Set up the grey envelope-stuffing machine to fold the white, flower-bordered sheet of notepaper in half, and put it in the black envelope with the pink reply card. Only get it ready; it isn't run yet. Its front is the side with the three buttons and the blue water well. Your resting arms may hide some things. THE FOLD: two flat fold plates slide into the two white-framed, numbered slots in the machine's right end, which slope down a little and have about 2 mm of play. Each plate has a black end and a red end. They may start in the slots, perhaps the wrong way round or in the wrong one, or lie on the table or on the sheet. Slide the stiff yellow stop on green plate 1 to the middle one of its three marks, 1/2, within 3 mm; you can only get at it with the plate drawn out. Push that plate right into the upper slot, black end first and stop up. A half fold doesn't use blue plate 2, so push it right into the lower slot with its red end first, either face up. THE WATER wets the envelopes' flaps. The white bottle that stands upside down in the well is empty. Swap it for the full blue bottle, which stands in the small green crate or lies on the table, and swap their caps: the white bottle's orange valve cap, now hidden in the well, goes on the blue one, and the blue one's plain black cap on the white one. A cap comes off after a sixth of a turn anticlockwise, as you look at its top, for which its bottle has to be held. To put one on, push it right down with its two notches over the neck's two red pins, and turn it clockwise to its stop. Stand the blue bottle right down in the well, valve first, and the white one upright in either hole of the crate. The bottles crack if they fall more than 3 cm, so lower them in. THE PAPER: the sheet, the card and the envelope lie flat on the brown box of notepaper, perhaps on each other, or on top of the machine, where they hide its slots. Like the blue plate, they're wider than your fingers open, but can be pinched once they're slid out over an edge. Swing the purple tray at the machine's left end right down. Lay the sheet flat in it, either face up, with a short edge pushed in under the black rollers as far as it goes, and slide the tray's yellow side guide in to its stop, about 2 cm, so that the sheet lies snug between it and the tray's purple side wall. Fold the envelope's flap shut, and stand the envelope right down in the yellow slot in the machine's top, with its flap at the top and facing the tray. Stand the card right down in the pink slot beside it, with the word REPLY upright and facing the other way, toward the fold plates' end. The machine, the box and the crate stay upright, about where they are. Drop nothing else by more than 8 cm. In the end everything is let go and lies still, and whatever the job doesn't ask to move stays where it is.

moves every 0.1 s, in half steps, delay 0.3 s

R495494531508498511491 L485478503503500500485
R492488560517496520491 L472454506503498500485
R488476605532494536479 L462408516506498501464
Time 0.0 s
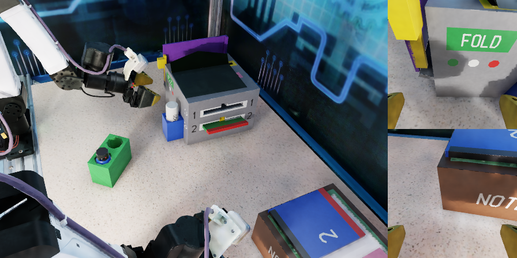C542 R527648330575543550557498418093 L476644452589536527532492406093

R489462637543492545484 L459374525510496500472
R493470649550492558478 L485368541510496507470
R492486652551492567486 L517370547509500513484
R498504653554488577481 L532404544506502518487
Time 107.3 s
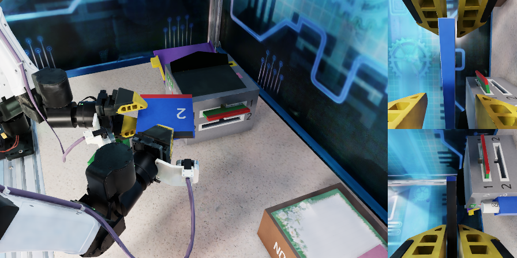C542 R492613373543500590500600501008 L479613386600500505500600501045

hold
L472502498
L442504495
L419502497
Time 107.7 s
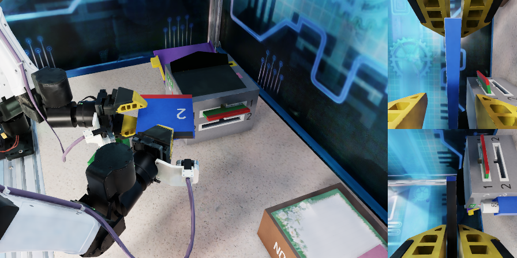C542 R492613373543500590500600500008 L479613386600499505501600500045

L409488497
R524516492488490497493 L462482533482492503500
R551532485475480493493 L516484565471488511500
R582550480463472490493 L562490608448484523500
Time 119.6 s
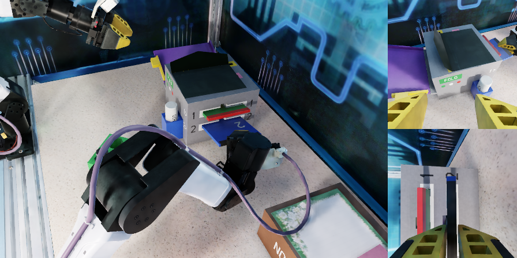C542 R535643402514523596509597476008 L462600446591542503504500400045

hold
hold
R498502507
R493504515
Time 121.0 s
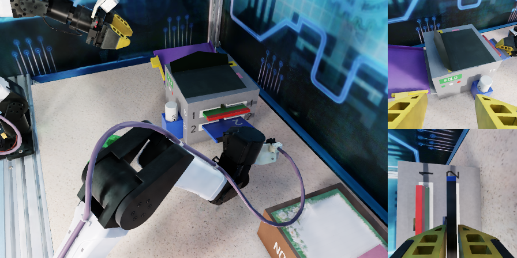C542 R533643406516525595510596473008 L462600446591542503504500400045

R474526569507498502493
R472526570507498502493
R470526571507498502493
R468526571507496502493
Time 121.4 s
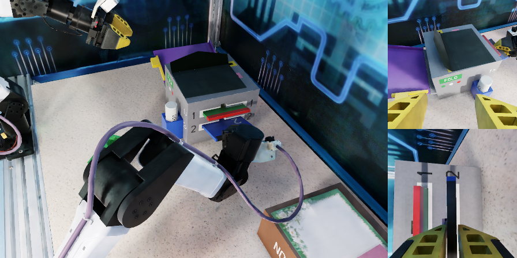C542 R533644408517525595510596473008 L462599446591542503504500400045

R466528572505496504493
R462528573505496504493
R462528570505496504493
R460528567505496504493
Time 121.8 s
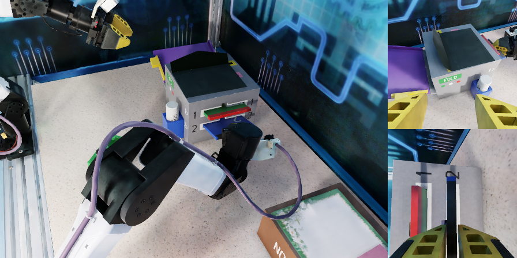C542 R534644410518525595511596473008 L462599446591542503504500400045

R460528564505494504493
R459528562505494504493
R459528562505494504493
R459528562505494504493
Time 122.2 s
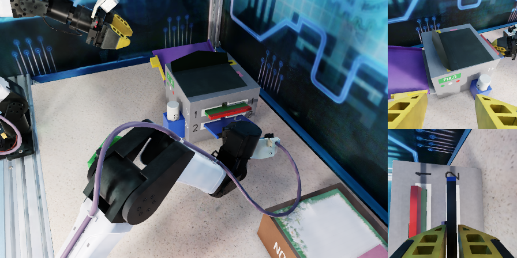C542 R534644411518525595511596473008 L462599446591542503504500400045

R459528562505494504493
R459528562505494506493
R458528561505494506493
R458528561504494505493
R458528561505494504493
R458528561505494506493
R458528561505494506493
R458528561505494506493
R500500500500500500493
hold
R495502504
R490502507
R494502505
R497500502
R500500500500500500493
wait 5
R500502500503500500493
R502504496507500502493
R502504496507500502493
R503504498507500502493
R500504503
R499506508
R497506512
R496508515
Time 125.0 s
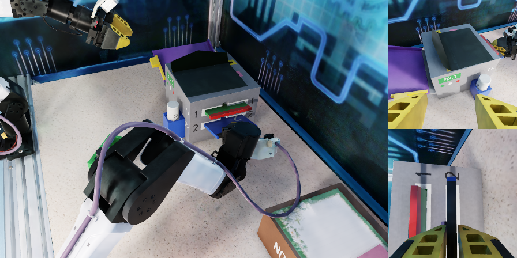C542 R534644411519524595511596474008 L462599446591542503504500400045

R495510521
R493510525
R491512529
R491512531
R493514535
R491514539
R489516543
R488516548
R486518552
R484520556
R482520560
R479522563
R477522564
R473524564
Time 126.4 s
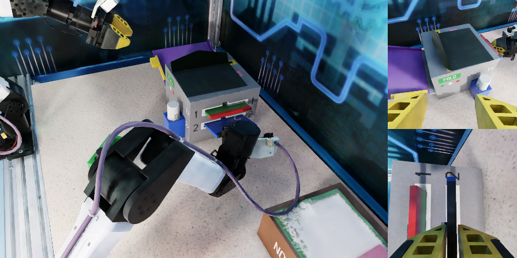C542 R534645412519524595511596474008 L462599446591542503504500400045

R473524562
R473522557
R471522556
R470522554
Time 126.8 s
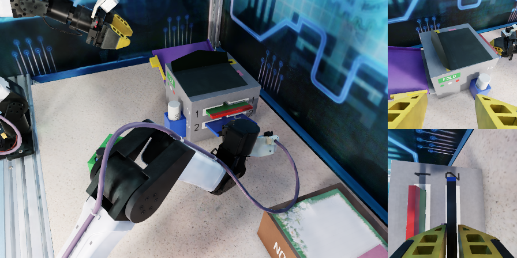C542 R535645414520524595511596474008 L462599446591542503504500400045

R470522554505498504493
R470522554505498504493
R470522554
R470522554505498504493
R470522554505498504493
R470522554505498504493
R470522554505498504493
R470522554505498504493
R470522554505498504493
R500500500500500500493
hold
R497502502
R492502506
R494502505
R498500501
R500500500
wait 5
R500500500500500500522
R500500500500500500522
R498500501500500500518
R489500505
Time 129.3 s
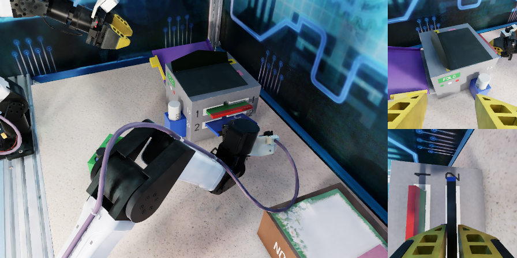C542 R535645414520524595511596474011 L462599446591542503504500400045

R483504510501494502500
R486504508501494502500
R488504507
R489504505
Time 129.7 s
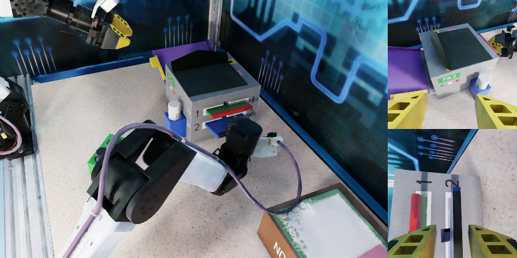C542 R537644413523524594511596473029 L462599446591542503504500400045

R489504505
R494502495
R498500484
R501500477
R504498472
R508496470
R508496474
R508496474
R505498476
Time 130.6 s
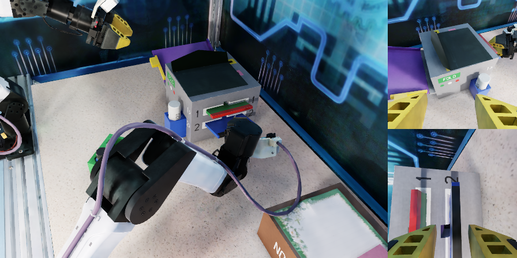C542 R537644411522524595511596474029 L462599446591542503504500400045

R504500475
R505500474
R506500478
R503500483
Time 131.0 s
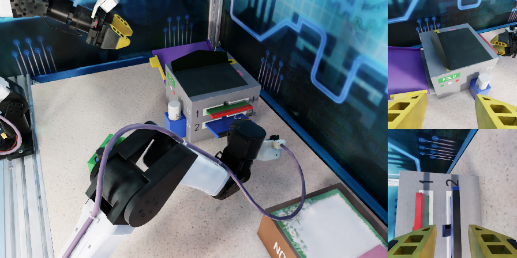C542 R538643409522523595510596474029 L462599446591542503504500400045

R501502487499498498477
R499502488499498498477
R499502488499498498489
R499502488
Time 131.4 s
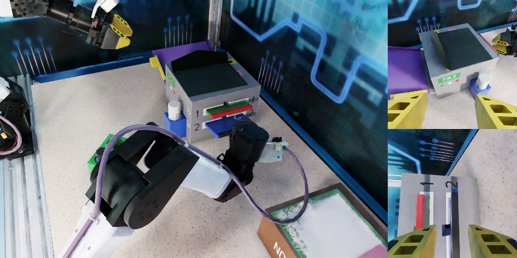C542 R539643408522523595510596474017 L462599446591542503504500400045

R500502490
R502502493
hold
hold
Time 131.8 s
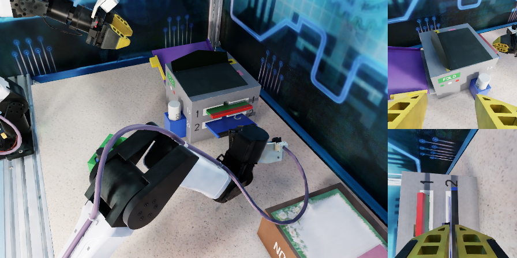C542 R539643407521524595511596474002 L462599446591542503504500400045

hold
hold
hold
hold
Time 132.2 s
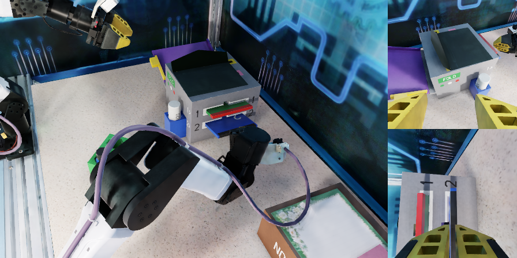C542 R539643406521523595511596474002 L462599446591542503504500400045

R495504506
R491504512
R489508515
R489510518
R485512523
R483516527
R485518526
R489520525
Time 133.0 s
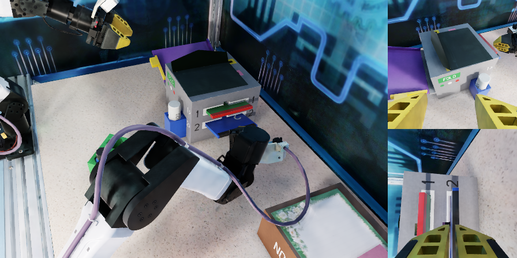C542 R538643407520523595512596475002 L462599446591542503504500400045

R493524525498506504500
R493528525496506505500
R491530529496506505500
R490532530496506505500
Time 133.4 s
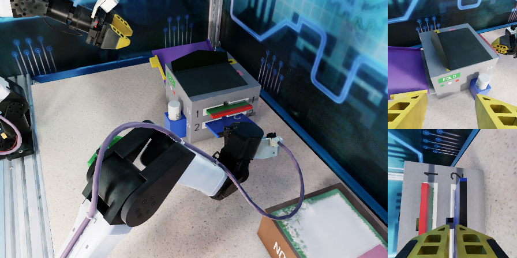C542 R535642410519522596514596476002 L462599446591542503504500400045

R492534526495504506500
R495536526496504508500
R495538526496504508500
R495540526496506508500
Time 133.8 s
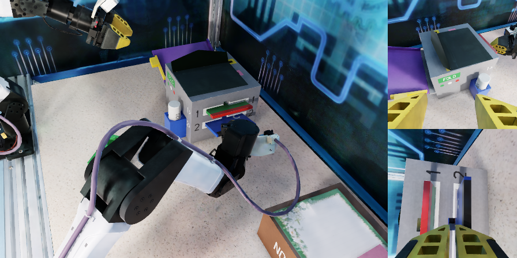C542 R534641412520521596515596476002 L462599446591542503504500400045

R496542528496506508500
R497544527496506508500
R502546523496506508500
R505548521496506508500
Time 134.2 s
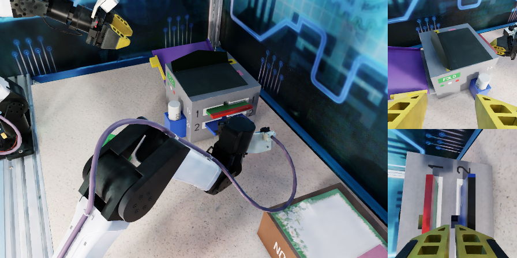C542 R531641414519521596515596476002 L462599446591542503504500400045

R507550517493506508500
R509552516493508508500
R508554514493508508500
R508554514493506508500
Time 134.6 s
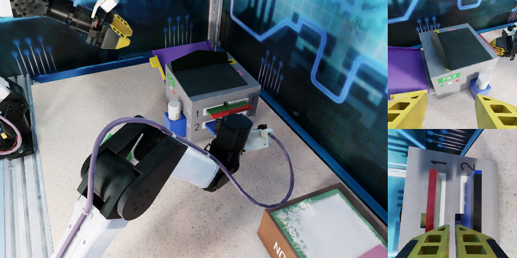C542 R531640415519520596515596477002 L462599446591542503504500400045

R503552510494506509500
R501546504493504508500
R497538502493502508500
R496530501495500506500
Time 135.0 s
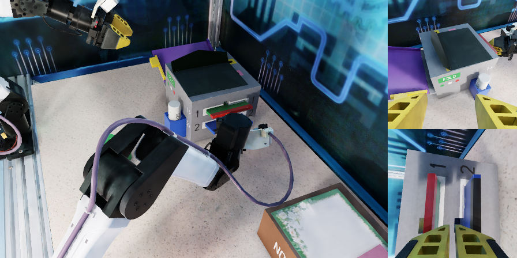C542 R532642416521520596515596477002 L462599446591542503504500400045

R496520498495500506500
R494520499494498505500
R494520499495498504500
R494520499495498504500
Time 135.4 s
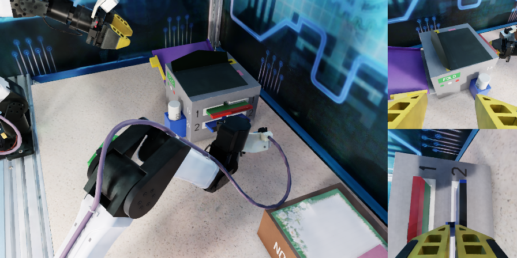C542 R532644417522521595513596476002 L462599446591542503504500400045

R494520499495498504500
R496518498495498504500
R496518498495498504500
R496518498495500504500
R496518498495500504500
R496518498495500504500
R496516498495500504500
R496516498495500504500
R496516498
R496514498
R496514498
R496514498
R496514498
R496514498
R496514498
R496514498
R496514498
R496512498
R501514494
R505514489
R505514489
R509514486
R513514483
R513514483
R513498483
R516452488512496489500
R522412496521496482500
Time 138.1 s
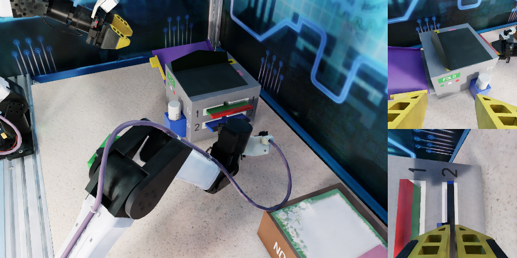C542 R533653415522529593506595469002 L462599446591542503504500400045

R525404497525496479500
R522404499525498479500
R523404501525498479500
R523404501525498479500
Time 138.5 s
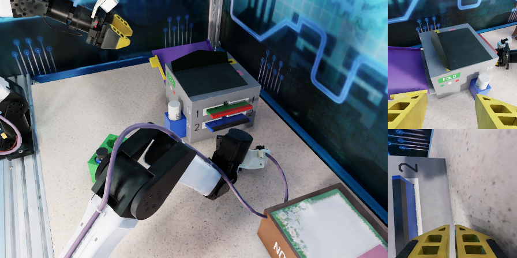C542 R532659414520535592503593464002 L462599446591542503504500400045

R524404499523498481500
R523406501523498481500
R521408502522500479500
R515410507522500479500
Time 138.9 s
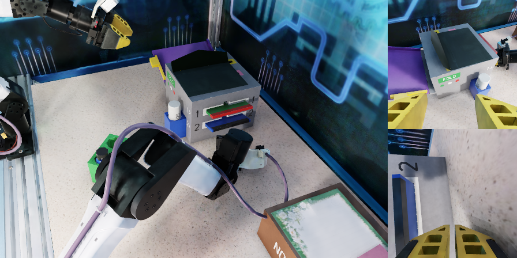C542 R532659413519535592503593464002 L462599446591542503504500400045

R508414511520498480500
R507424512518498484500
R505448511513500488500
R503478508507500492500
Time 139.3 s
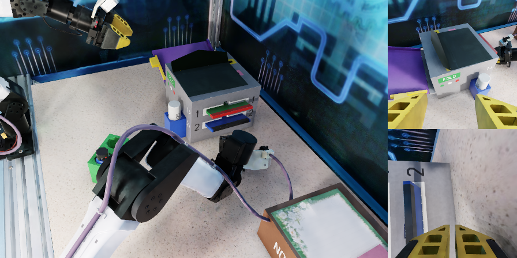C542 R534654412520530593506595468002 L462599446591542503504500400045

R502500503
R503508500
R503510500
R503510500
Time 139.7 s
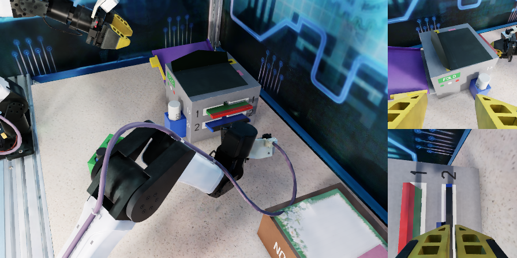C542 R534646413521523595512596474002 L462599446591542503504500400045

R503510500
R501510502
R501510502
R503510500
R503510500
R503508500
R495508504
R492506506498498501500
R489504508
R484504512
R481502514500496500500
R477502517
R475500516500496500500
R476500515500494500500
R481500511
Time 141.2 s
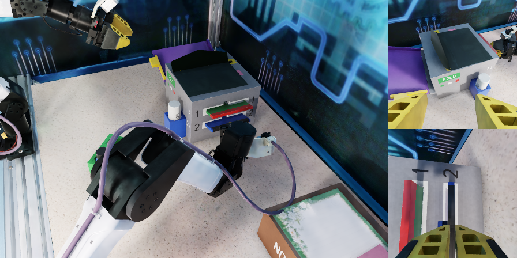C542 R533646414520523595513596475002 L462599446591542503504500400045

R487500509
R489500508
R489500508
R489500508
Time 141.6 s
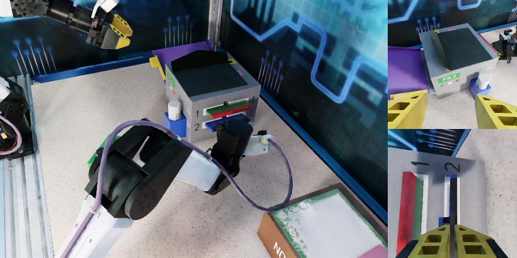C542 R532646416519523596513596475002 L462599446591542503504500400045

R489500508
R489500508
R490500507
R490500507
R489500505
R489502505
R491502504
R491502504
R491502504
R491502504
R491502504
R492502503
R492502503
R492502503
R492502503
R492502503
R492502503
R492502503
R492500503
R494502502
R494502502
R494502502
R492496486 L529496513498492507507
R492490466 L559492526494484512507
R489484448 L607492541491472519515
R490474433 L629500551488462524511
R504460425 L640522546488454528513
R521446417505506494500 L640542542491450531508
R538446430507510492500 L612554532494454529506
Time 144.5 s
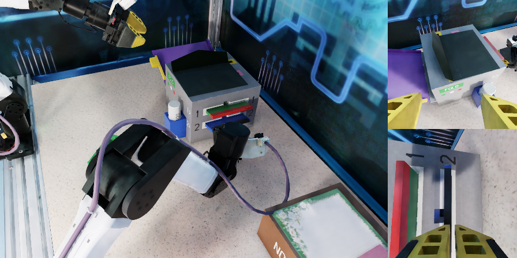C542 R526648413515525596512596473002 L478599449587549508510498400062

R547450443507512492500 L589556527496458525500
R533448446506512495507 L539556523497466517500
R505446442502512499507 L511554519500476510500
R472430434498510504514 L495556516499484506500
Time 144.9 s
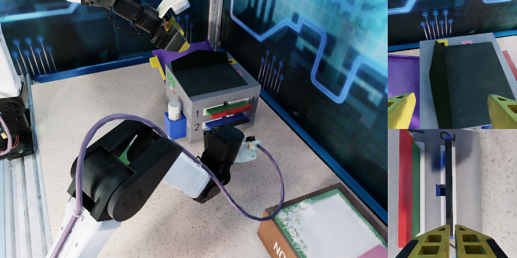C542 R522645408511525596512596473002 L501605452577560520527498404071

R452412434496508505511 L494566512499490506500
R434410447491506512518 L499568508500492503500
R430418455485506516512 L504562509
R437436474478508521515 L508544507
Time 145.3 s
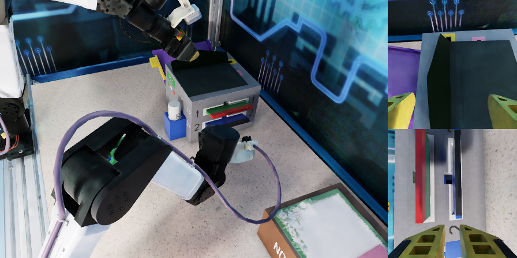C542 R514638404508526596512595473017 L502613453572564526534500406071

R445452486472512526509 L508528507
R469470498469516525508 L509518506
R492470506472518523500 L506516505
R524498499481522514500 L504518505
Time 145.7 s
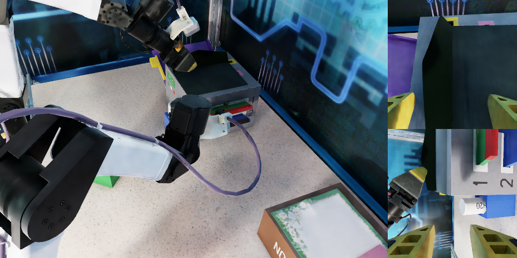C542 R494622405497529596511595471037 L502619454571565527535500406071

R546530491485524511500 L502520503
R558554495488526507500 L502520503
R561562505489524505500 L501516502
R561558505491522504500 L500508500
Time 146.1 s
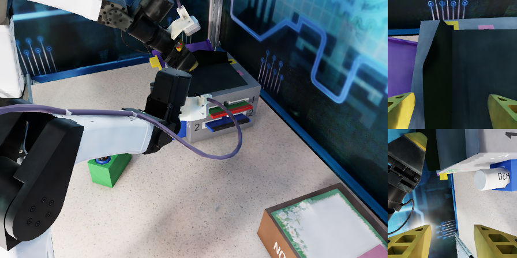C542 R485619410492536593506593464040 L502619454572563528536500407071

R562534499496522501500
R566504492502522499500
R566490492503522498500
R565492490503522498500
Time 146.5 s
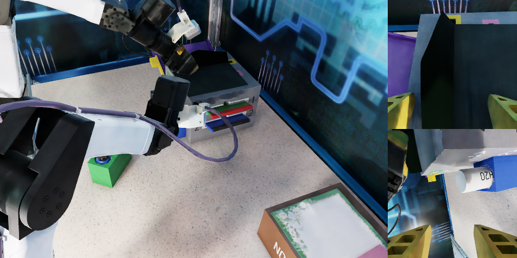C542 R485628412492542590502591458040 L502621454571564528537500407071

R565494490502522499500
R556496491502518499500
R546498491502514499500
R528502494500508500500
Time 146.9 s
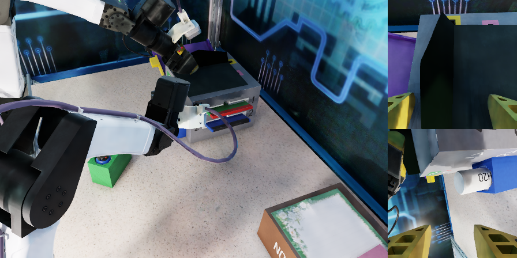C542 R486627412495541591502591459040 L502621454571564528537500407071

R509504498
R497506500
R496506501
R496508501
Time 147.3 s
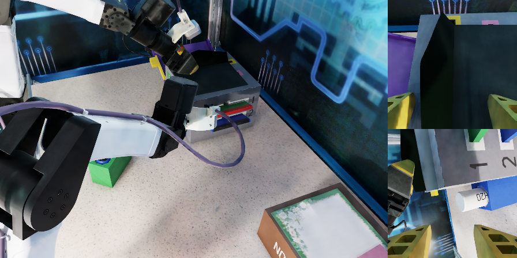C542 R493626411502540591500592460040 L502621454571564528537500407071

R496508501
R497504500
hold
hold
R496500498
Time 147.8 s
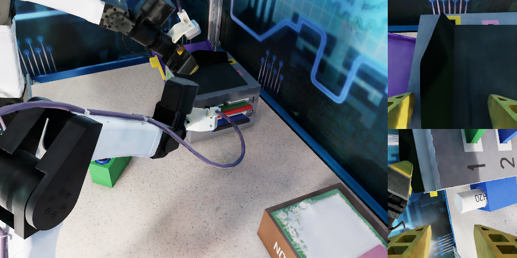C542 R493627411502541591499591459040 L502621454571564528537500407071

R494500499
R496500498
hold
L500498500500502500460
L500498500500502500460
L500498500499500498460
L500498500499500498468
L500498500500500500477
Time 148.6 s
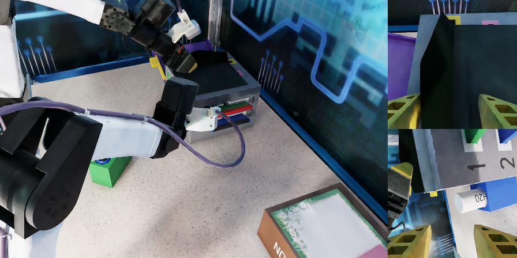C542 R493627411502541591499591459040 L502621454571564528537500407032

L497504502
L495502504
L495502504
L497502502
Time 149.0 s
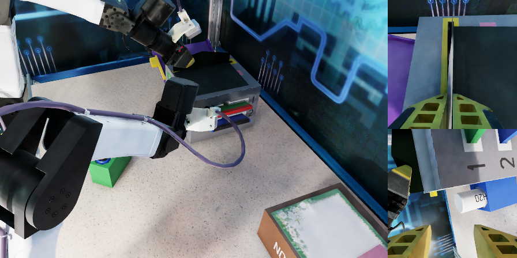C542 R493627411502541591499591459040 L503620454572563528537499407002

L497502502
L497502500
L482500493
L471498487
L457498482
L448496476
L448498473
L450500472
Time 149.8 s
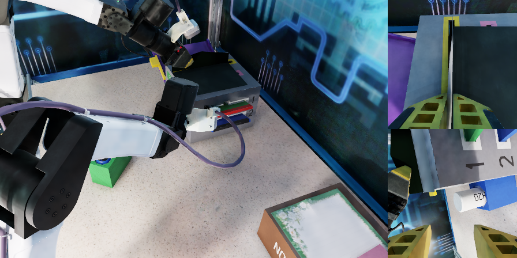C542 R493627411501541591499591459040 L500620453572563528537500407002

L465500479
L478498487
L490498493
L491498494
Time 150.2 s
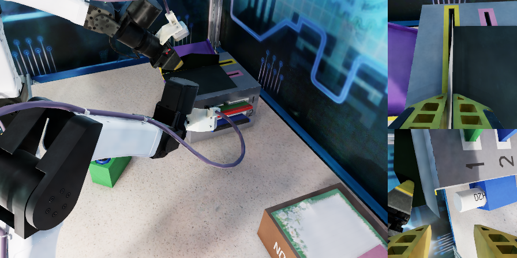C542 R493627411501541591499591459040 L494620450572564529536501407002

L491498494
L491498494
L491498494
L492498496
L496500498
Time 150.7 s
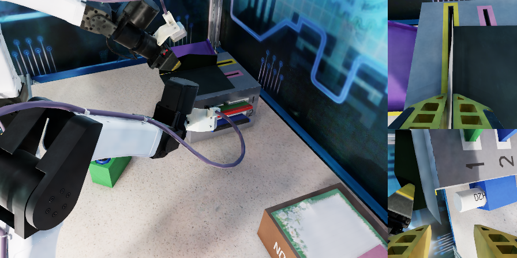C542 R493627411501541591499591459040 L493620450572564529536501407002

hold
hold
hold
L500500500499500498538
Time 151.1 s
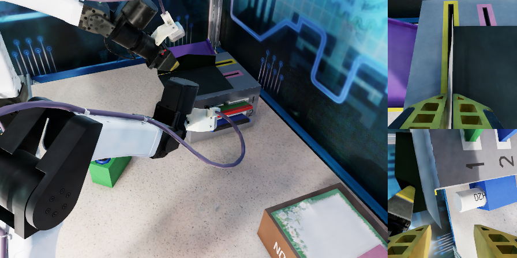C542 R493627411501541591499591459040 L492620449571564528537500407002

L500500500499500498538
L502498499499500498525
L504492499
L506490501
L506490501
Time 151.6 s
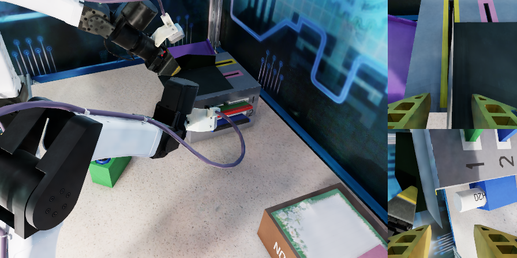C542 R493627411501541591499591459040 L492622449571565528537500407039

L506490501
L506490501
L504462499
L504434499
L504408499
L503394500
L496430498
L490474497499502506500
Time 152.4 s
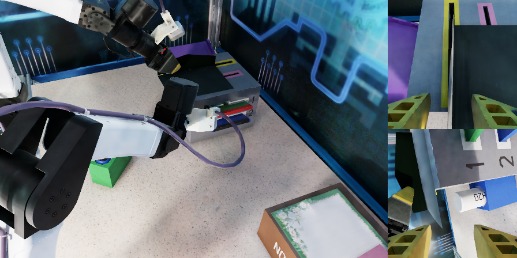C542 R493627411501541591499591459040 L493615449571564529537500407039

L469498491497502510500
L452494485497502510500
L428474486
L409468487
